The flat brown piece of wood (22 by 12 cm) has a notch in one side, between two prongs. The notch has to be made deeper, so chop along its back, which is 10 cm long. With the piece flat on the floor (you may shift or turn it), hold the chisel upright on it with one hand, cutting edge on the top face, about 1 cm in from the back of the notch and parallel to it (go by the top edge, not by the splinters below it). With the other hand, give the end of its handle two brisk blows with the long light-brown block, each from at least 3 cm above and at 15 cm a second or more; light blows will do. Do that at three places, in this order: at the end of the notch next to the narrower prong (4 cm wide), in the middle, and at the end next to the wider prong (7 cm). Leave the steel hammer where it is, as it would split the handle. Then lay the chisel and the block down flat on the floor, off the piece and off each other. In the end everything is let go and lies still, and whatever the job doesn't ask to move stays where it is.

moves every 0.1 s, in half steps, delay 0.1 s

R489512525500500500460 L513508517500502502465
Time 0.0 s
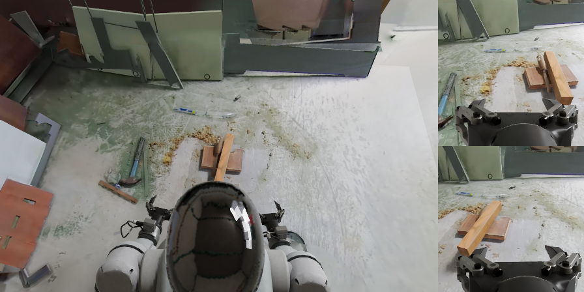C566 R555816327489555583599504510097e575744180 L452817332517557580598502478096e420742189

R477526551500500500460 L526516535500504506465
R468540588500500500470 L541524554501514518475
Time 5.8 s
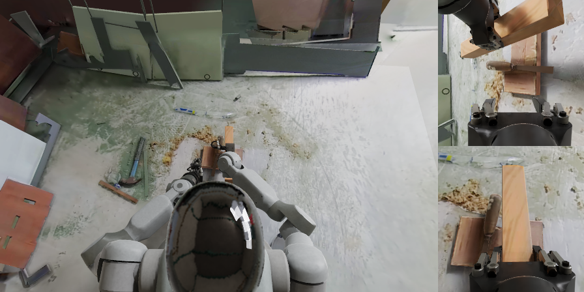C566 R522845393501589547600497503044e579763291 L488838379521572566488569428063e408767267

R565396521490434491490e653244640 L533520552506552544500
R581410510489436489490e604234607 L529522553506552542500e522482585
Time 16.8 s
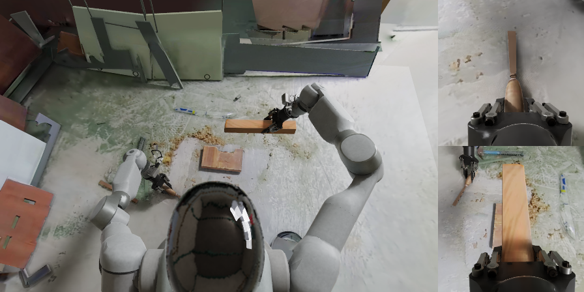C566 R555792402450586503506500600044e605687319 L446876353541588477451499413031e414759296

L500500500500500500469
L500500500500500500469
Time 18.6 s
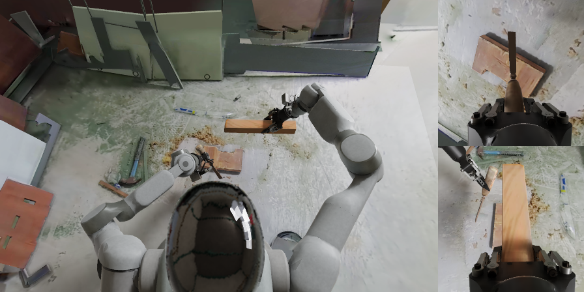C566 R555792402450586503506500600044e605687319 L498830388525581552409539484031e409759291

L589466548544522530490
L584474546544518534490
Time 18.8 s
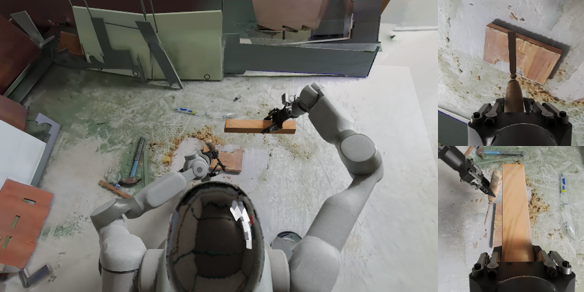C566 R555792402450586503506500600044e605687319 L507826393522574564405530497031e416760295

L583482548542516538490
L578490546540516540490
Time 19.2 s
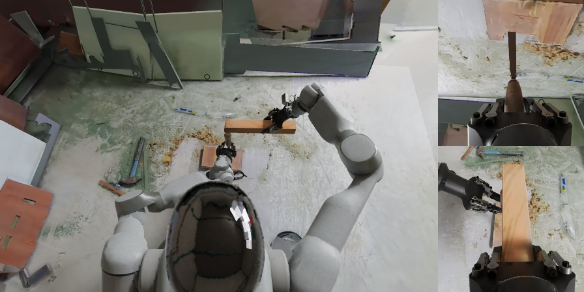C566 R555792402450586503506500600044e605687319 L522823401514559579401507512031e432761303

L525530525508500510490
L509526514
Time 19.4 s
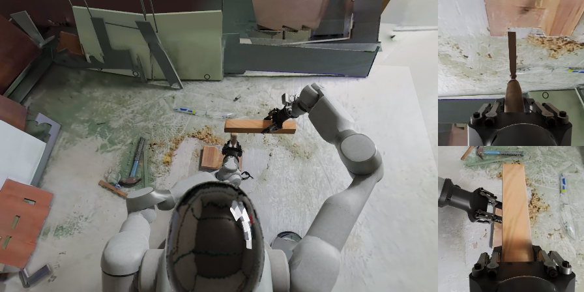C566 R555792402450586503506500600044e605687319 L529826405512556582401501514031e439761305

L494518506
L498506502
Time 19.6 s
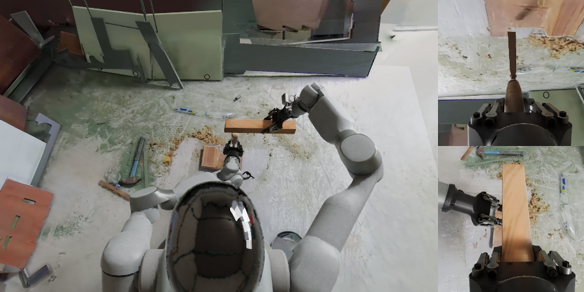C566 R555792402450586503506500600044e605687319 L528828406511555582401500513031e441761305

hold
hold
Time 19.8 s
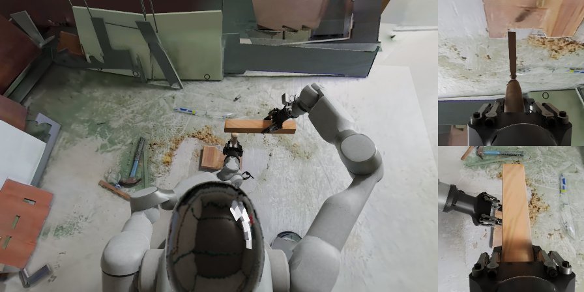C566 R555792402450586503506500600044e605687319 L527828406511555582401500513031e441761305

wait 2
R502504500 L502506498498500502490
R502506500502500498490 L502510496
R502514500 L500516496
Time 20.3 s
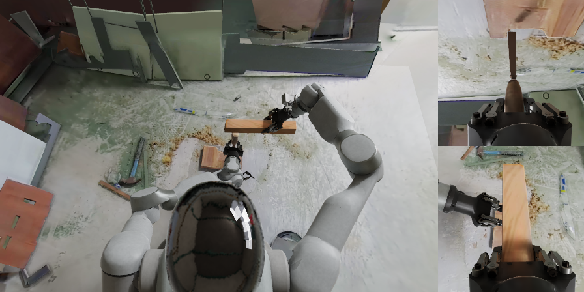C566 R555792402450586503506500600044e605688319 L528828406511556582401500514031e442761305

R502518498502500498490 L496522498
R504522498504500498490 L498520498
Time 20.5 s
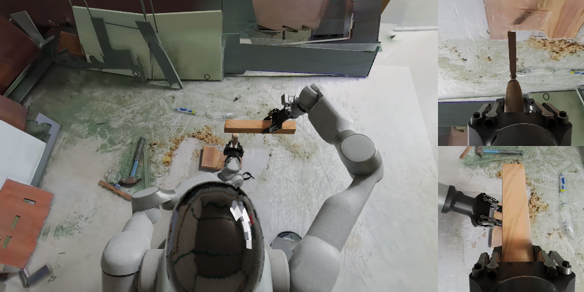C566 R555794403450587504507499600044e605688319 L528830405511556582401500513031e442761305

R504522496 L498514498
R504518494 L500510500e499492510
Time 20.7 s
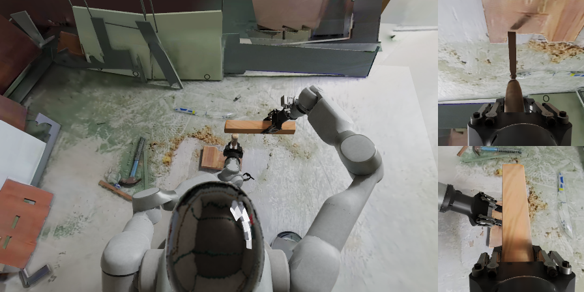C566 R555795403451587505506497600044e606688319 L528832405511556582401499513031e443762305

R504514498502500498490 L498512500e499492512
R504508502 L496506502
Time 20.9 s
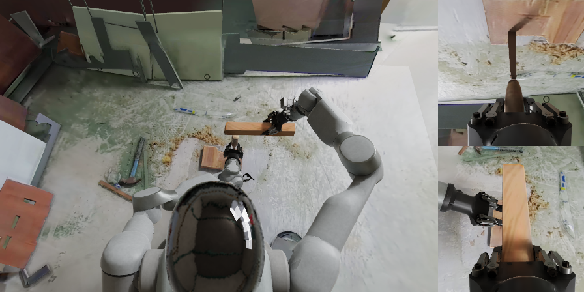C566 R555797402451587506506497600044e606689319 L528833405511556582401500513031e443761306

R502504498 L496506500
L496504500
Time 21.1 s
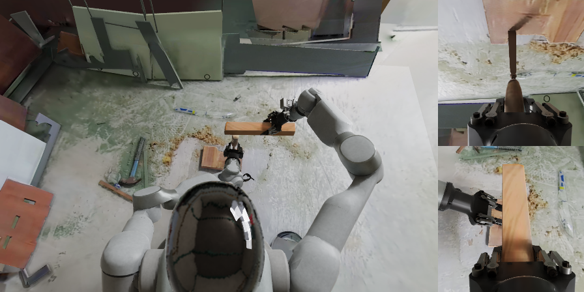C566 R555797402451587506506497600044e606689319 L528833405511556582401500513031e443761306

L496504500
L496504500
L496504500
L496504498
L496504498
L496504500
L496504500
L496504500
R502562498 L498504498
R506626498 L498504498
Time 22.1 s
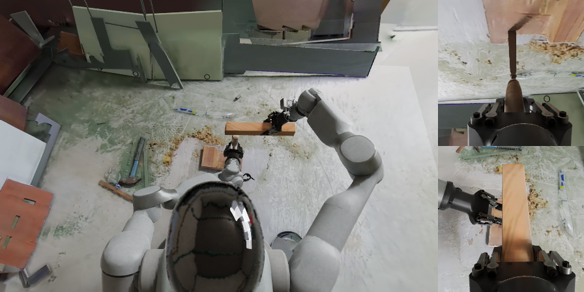C566 R556799403451587507506496600044e605691319 L528833405511556582401500513031e443761306

R505548490 L498504498
R502424498 L498504500
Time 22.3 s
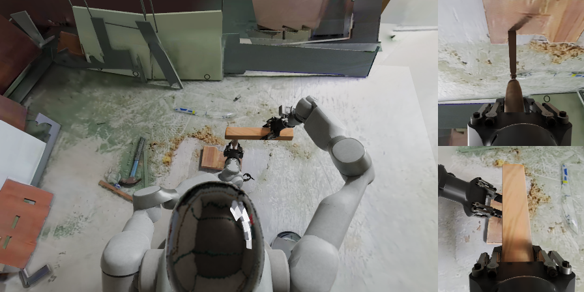C566 R557810401451587505506497600044e604695320 L528833405511556582401500513031e443761306

R497464516e515500489 L498504498
R496590504e484582505 L498504498
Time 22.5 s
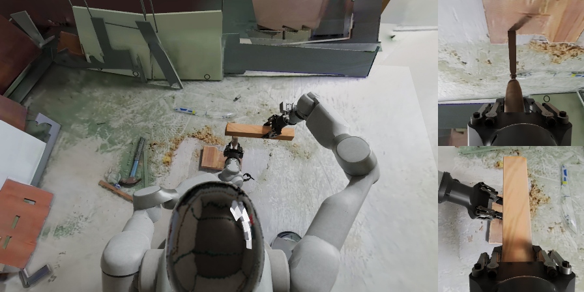C566 R557800405452587509506493600044e605696319 L528833405511556582401500513031e443761306

R497550478494500502490 L498504498e497492510
R496406500 L498504498e495492510
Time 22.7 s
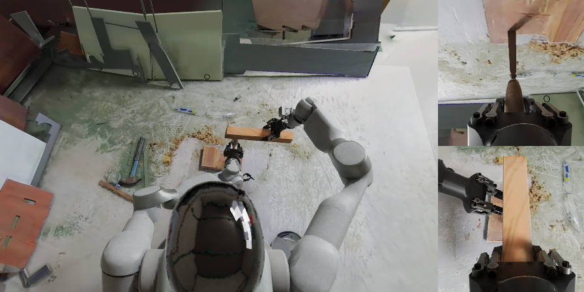C566 R557814399452588504506499600044e605698319 L528833405511556582401500513031e443760307

R487384523506500500490 L498494498
R478460507502500496490 L498488498
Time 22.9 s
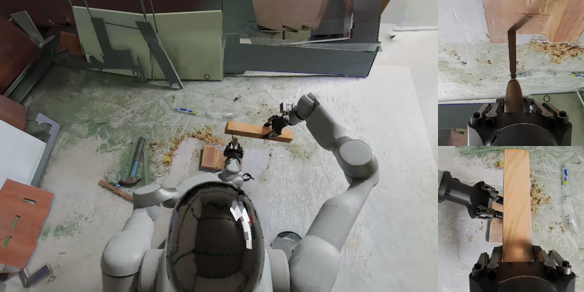C566 R557800403452587507507496600044e607695318 L528833405511556582401499513031e443759308

R463514486494498490490 L476482503
R454502500497500488490 L456478510
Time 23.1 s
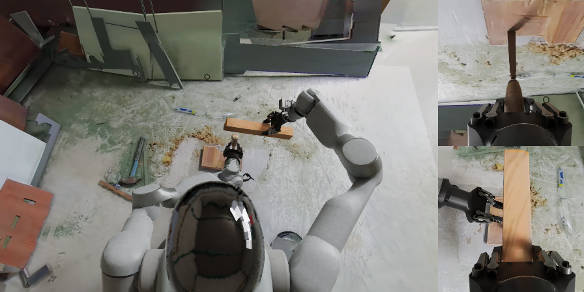C566 R554800402455589506507497600044e606691319 L526832404511557581401499514031e440759308

R456492508501500490490e481494513 L453482516504500498490
R466496502500498492490e486500509 L469486514506502496490
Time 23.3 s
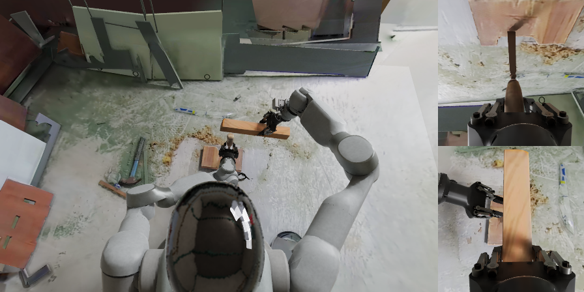C566 R551799403458591506507497600044e604691320 L521832405510557582401498513031e437759308

R480498501 L490488506
R488498501 L500492502
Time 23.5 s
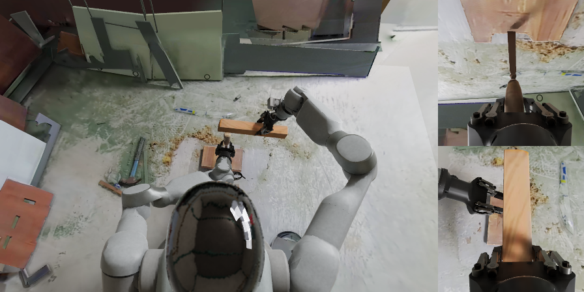C566 R548799403460592506507496600044e603691321 L517832407510556582401499513031e433758308

L512490499
L510490501
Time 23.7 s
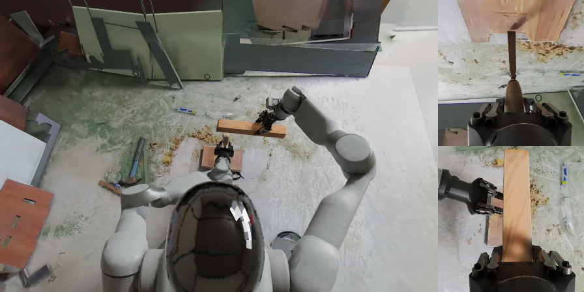C566 R548799404460592506507497600044e603691321 L517832407511556582401499514031e433758308

L510490501
L510490501
L508492500
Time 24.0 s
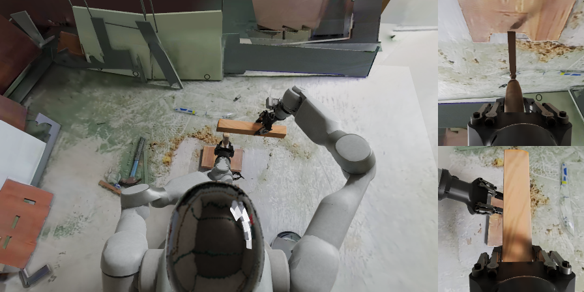C566 R548799404460592506507497600044e603691321 L518831407511555583401499514031e433758308

L504496500
hold
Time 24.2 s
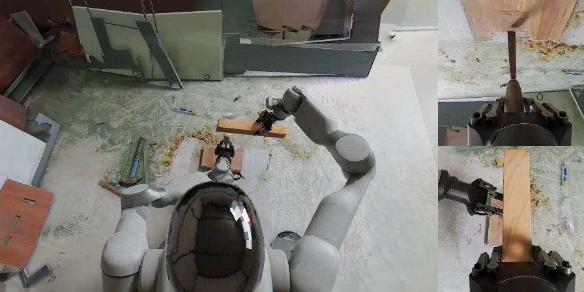C566 R548799404460592506507497600044e603691321 L518831407511555583401500514031e433758308

hold
hold
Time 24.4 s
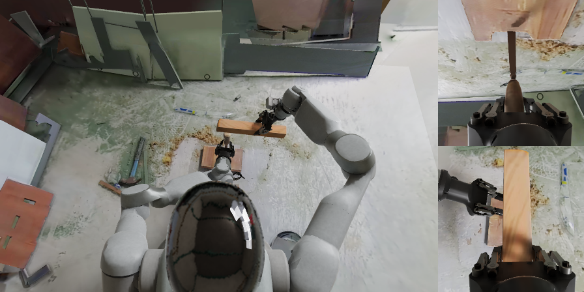C566 R548799404460592506507497600044e603691321 L518831407512555583401500514031e433758308

L500502500498500502490
R500500498500498498490 L500506500
R500502498500498496490 L498510502
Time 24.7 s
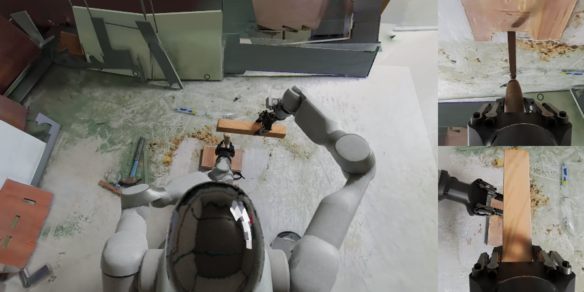C566 R548799403460592506506497600044e603691321 L519831406512555582401499514031e433758308

R498502500500498494490 L496510502
R498500500500496494490 L498510500
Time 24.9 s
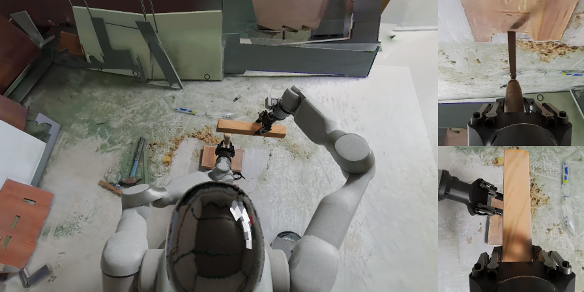C566 R548799403462592505506497600044e602691321 L518832407511556582401499514031e434758308

R498500498500496494490 L502512498
L500510498
